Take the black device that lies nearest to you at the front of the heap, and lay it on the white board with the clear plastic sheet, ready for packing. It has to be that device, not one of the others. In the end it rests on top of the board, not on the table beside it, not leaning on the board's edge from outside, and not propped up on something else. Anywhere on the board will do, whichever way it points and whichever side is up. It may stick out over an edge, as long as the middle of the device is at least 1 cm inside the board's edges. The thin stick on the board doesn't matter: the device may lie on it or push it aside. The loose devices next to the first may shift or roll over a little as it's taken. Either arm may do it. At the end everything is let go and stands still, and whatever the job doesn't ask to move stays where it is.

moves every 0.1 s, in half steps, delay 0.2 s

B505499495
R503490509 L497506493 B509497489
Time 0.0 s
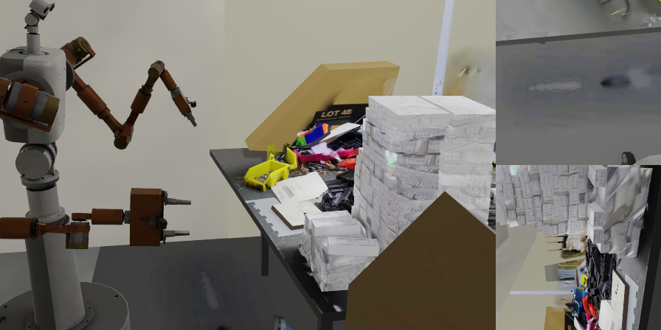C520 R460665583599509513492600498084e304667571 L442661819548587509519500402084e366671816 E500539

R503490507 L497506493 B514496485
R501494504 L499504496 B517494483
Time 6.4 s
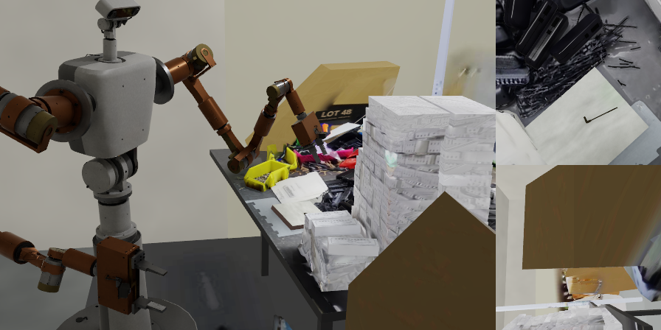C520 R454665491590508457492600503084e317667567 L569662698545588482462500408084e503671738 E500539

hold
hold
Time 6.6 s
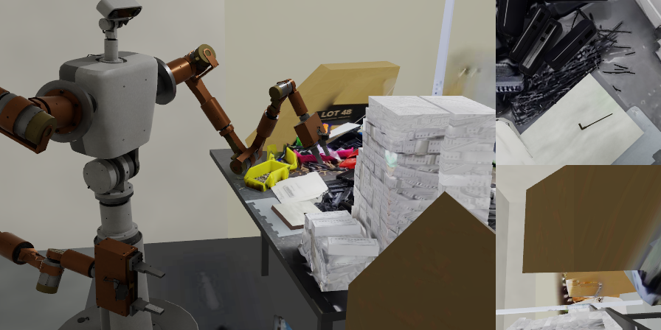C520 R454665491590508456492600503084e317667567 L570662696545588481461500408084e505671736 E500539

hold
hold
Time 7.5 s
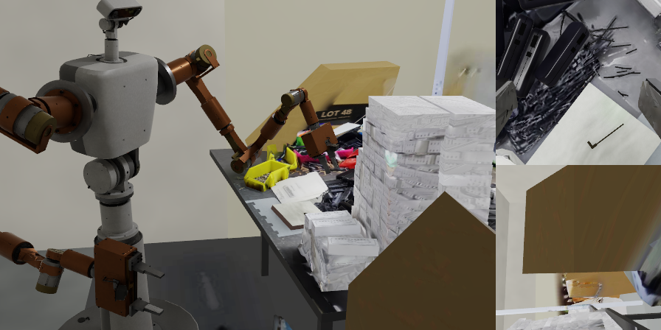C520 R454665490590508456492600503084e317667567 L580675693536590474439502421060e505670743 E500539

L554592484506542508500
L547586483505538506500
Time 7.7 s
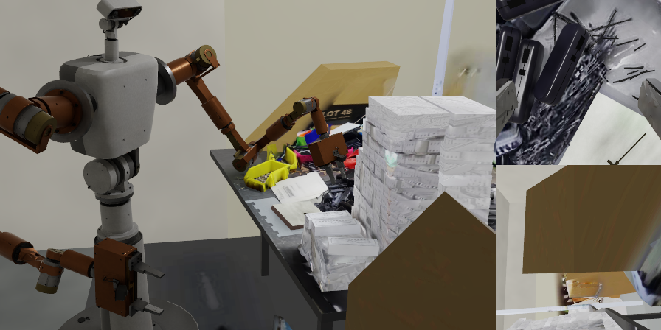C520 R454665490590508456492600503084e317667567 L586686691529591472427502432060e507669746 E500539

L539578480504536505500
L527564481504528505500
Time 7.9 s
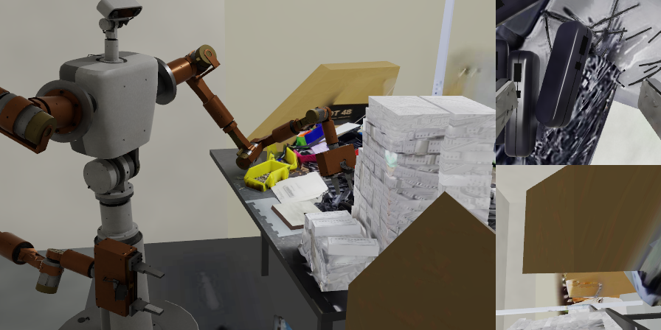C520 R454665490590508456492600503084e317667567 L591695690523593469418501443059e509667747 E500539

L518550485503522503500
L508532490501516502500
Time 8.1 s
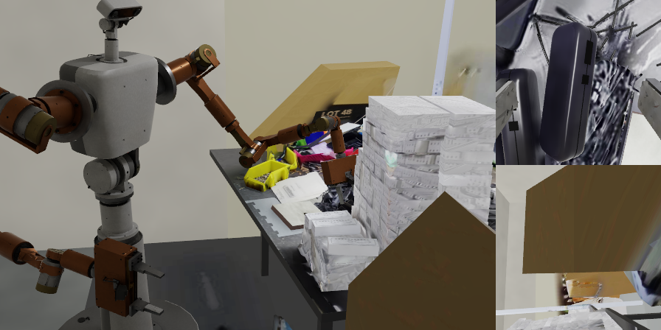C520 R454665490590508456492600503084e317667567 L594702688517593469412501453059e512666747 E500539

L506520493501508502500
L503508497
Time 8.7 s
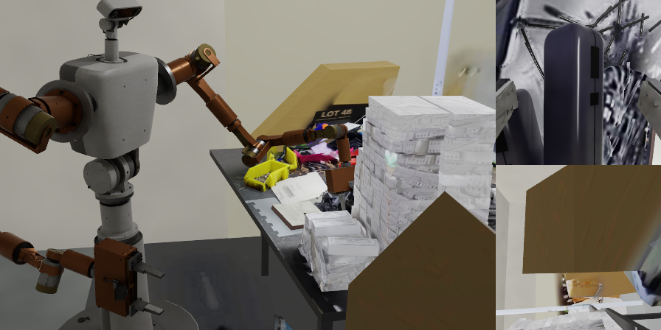C520 R454665490590508456492600503084e317667567 L595707686514594469408500460059e514664746 E500539

L505508496
L506514493
L506520493
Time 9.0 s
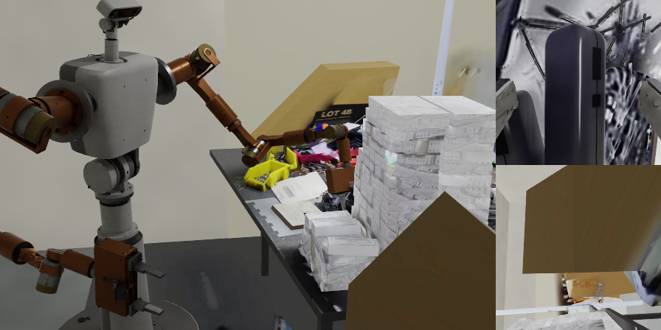C520 R454665490590508456492600503084e317667567 L596708686514594468408500460059e514664746 E500539

L504522494
L503522492
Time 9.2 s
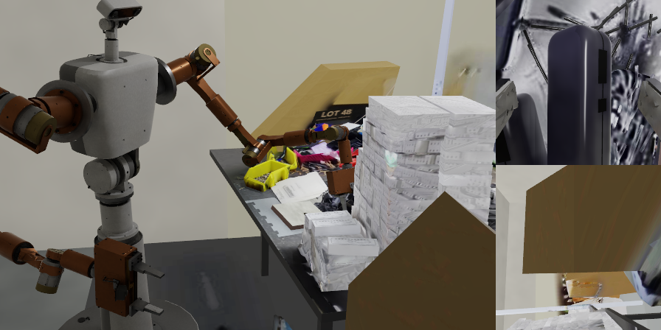C520 R454665490590508456492600503084e317667567 L597710686514594469408501460059e514664745 E500539

L503522492
L503520492
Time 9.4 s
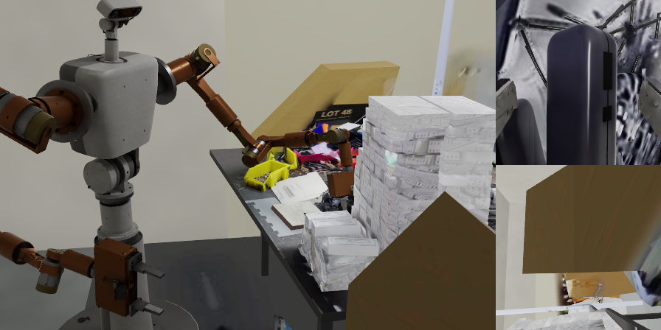C520 R454665490590508456492600503084e317667567 L597712685514594469408501460059e514665745 E500539

L503516492
L502514495
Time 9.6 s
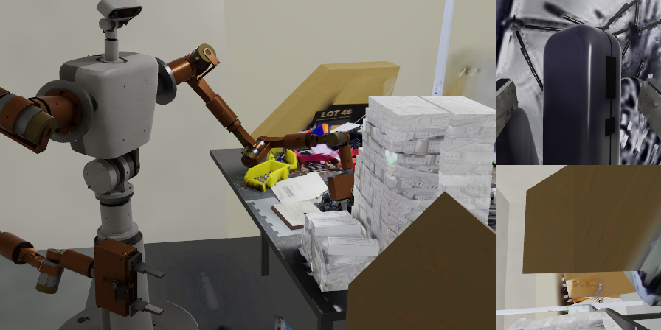C520 R454665490590508456492600503084e317667567 L598714684514594469408500460059e514665744 E500539

L502512495
L500510496
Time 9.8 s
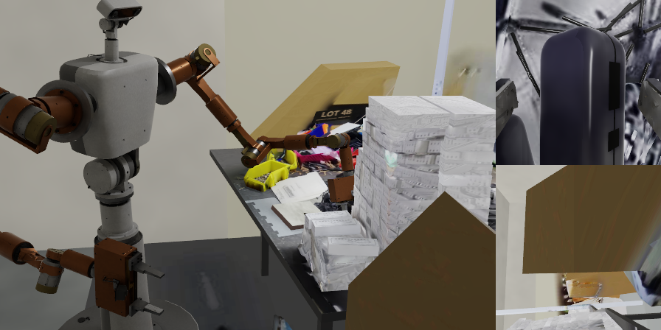C520 R454665490590508456492600503084e317667567 L598716684514594469408500460059e514665743 E500539

L501508497
L501506497
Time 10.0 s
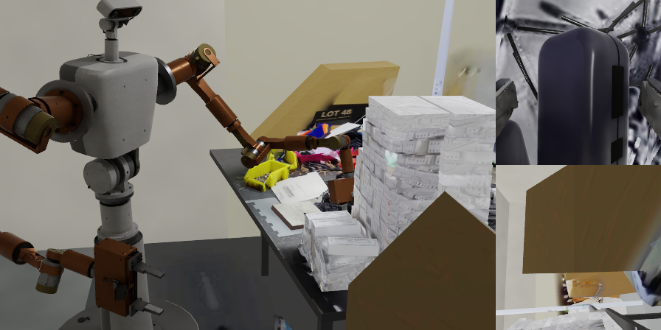C520 R454665490590508456492600503084e317667567 L598717683514594469408500460059e513665743 E500539

L502504499
L501504497
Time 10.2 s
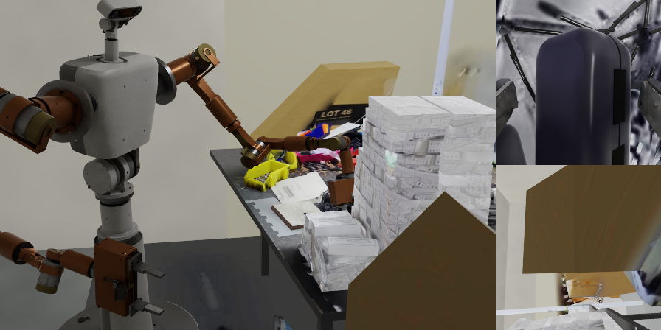C520 R454665490590508456492600503084e317667567 L598718683514594469408500460059e513665743 E500539

L499502498500500500460
L500500500500500500460
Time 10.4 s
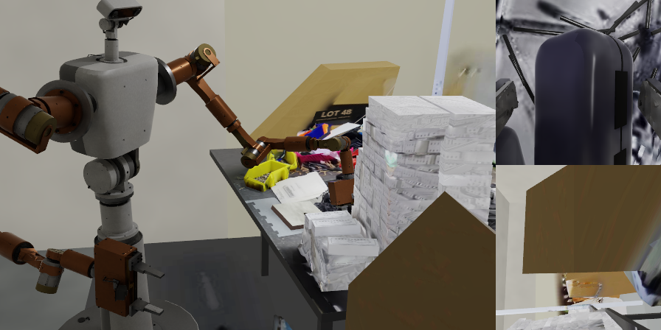C520 R454665490590508456492600503084e317667567 L598718683514594469408500460059e513665743 E500539

L500500500500500500460
L500500500500500500460
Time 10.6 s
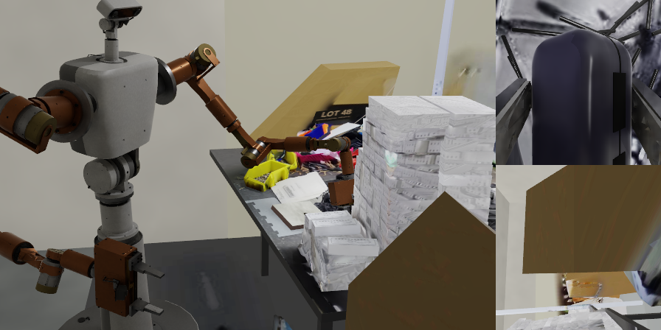C520 R454665490590508456492600503084e317667567 L598718683514594469408500460043e513665743 E500539

L500500500500500500460
hold
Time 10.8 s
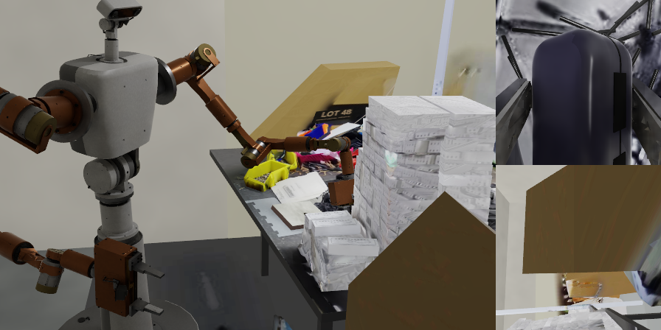C520 R454665490590508456492600503084e317667567 L598718683514594469408500460043e513665743 E500539

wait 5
L500492500
L498482501499502498490
L485462507500504496490
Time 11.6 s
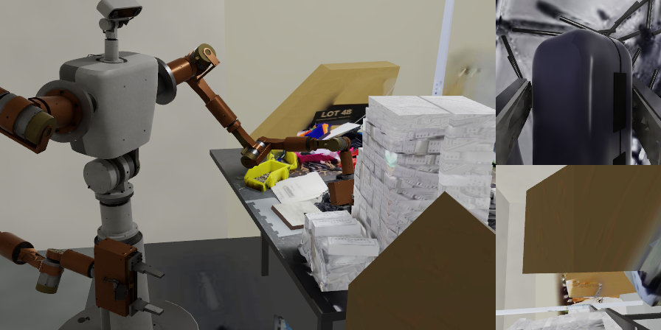C520 R454665490590508456492600503084e317667567 L598718683514594469408501460043e513665743 E500539

L474448510501504493490
L453452522501502493490
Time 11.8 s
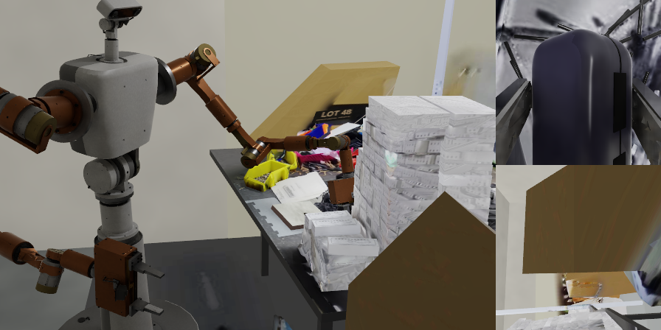C520 R454665490590508456492600503084e317667567 L597713682515593468408502462043e513665744 E500539

L434458530501504493490
L424474535502504490490
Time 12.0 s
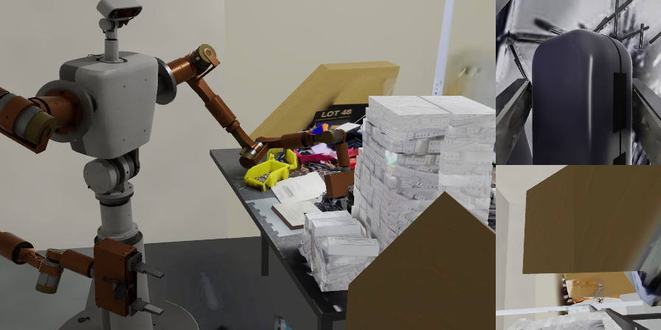C520 R453665490590508456492600503084e317667567 L592708683518593468407505463043e510667747 E500539

L420486537502504490490
L418502537503504492490
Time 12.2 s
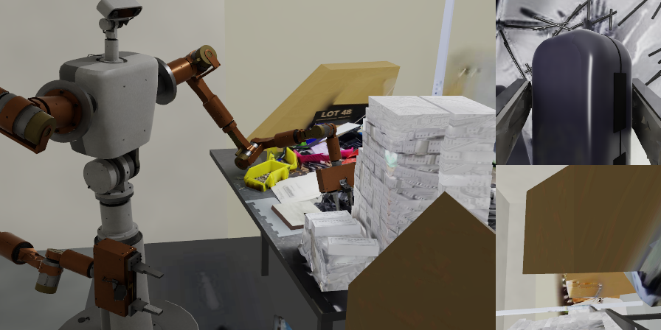C520 R453665490589508456492600503084e317667567 L585704687521592468407509464043e504670752 E500539

L422512536501504493490
L433524531501504493490
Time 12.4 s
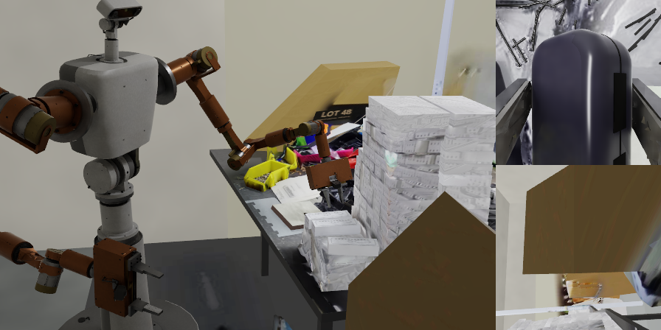C520 R453665490589508456492600503084e317667567 L577703691523592469407512466043e497672757 E500539

L444534526502502495490
L463536515500502496490
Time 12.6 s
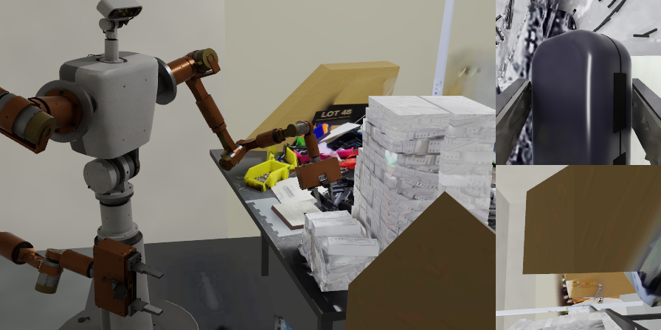C520 R453665490589508456492600503084e317667567 L570705695526592469407515467043e489674761 E500539

L478534510500502496490
L490524507
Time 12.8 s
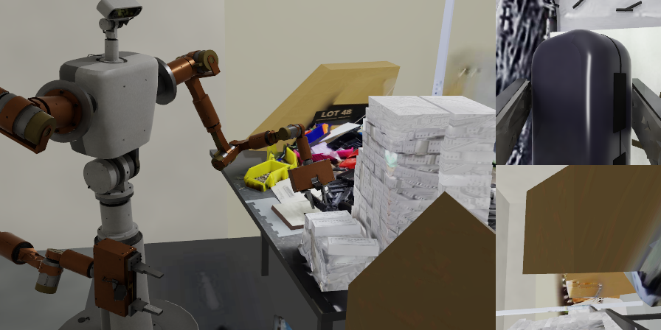C520 R453665490589508456492600503084e317667567 L565709697527591469407516468043e483675764 E500539

L496516502
L498508501
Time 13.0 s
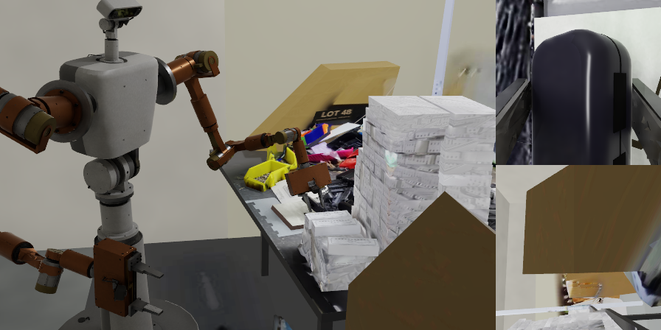C520 R453665490589508456492600503084e317667567 L564712697528591469407518468043e480676765 E500539

hold
hold
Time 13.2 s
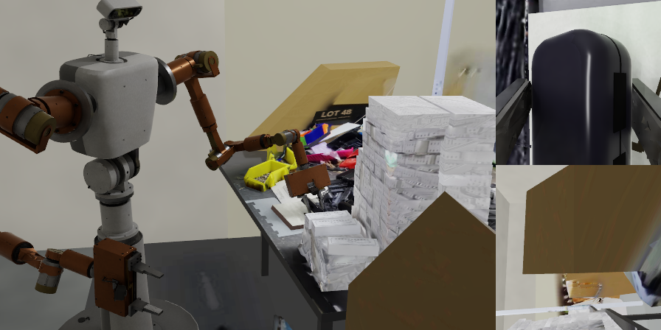C520 R453665490589508456492600503084e317667567 L564713697528591469407518468043e479676765 E500539

hold
L500502500
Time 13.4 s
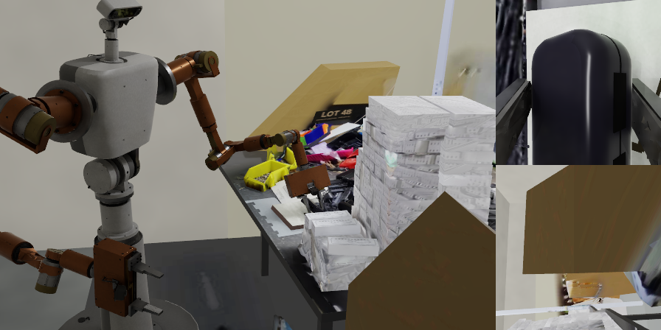C520 R453665490589508456492600503084e317667567 L564713697528591469407518468043e479676765 E500539

L500504500
L500506500
L500506500
L500504500
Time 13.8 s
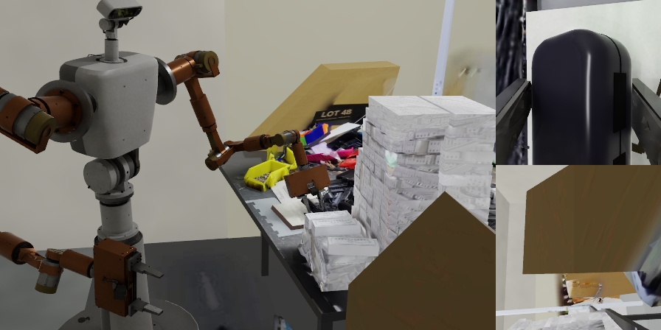C520 R453665490589508456492600503084e317667567 L564713697528591469407518468043e479676765 E500539

hold
L500504500
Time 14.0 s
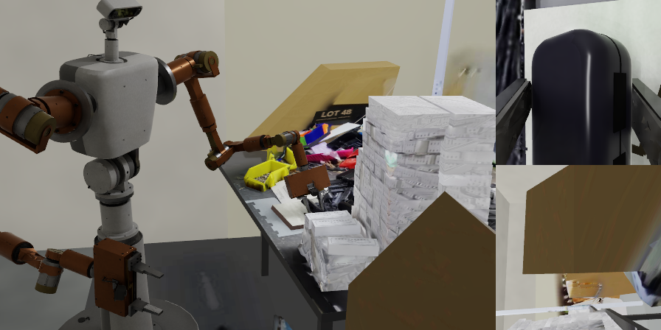C520 R453665490589508456492600503084e317667567 L564714697528591469407518468043e479676765 E500539

L500506500
L500506500
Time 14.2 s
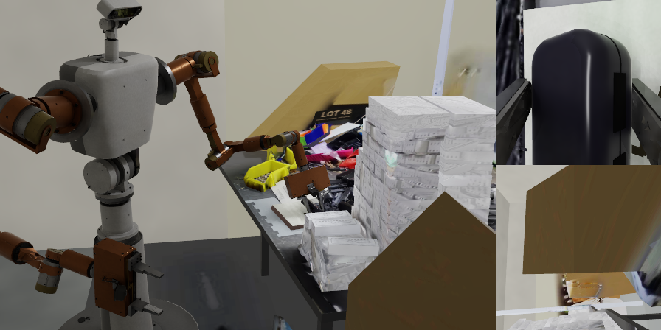C520 R453665490589508456492600503084e317667567 L564714697528591469407518468043e479676765 E500539

L500504500
L498506501
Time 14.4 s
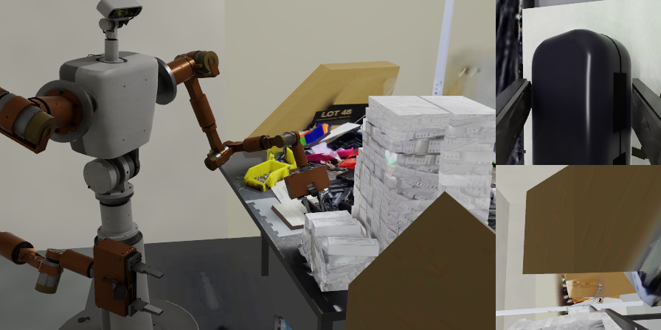C520 R453665490589508456492600503084e317667567 L565714697529591469407518468043e479676765 E500539

L500500500
L500500500
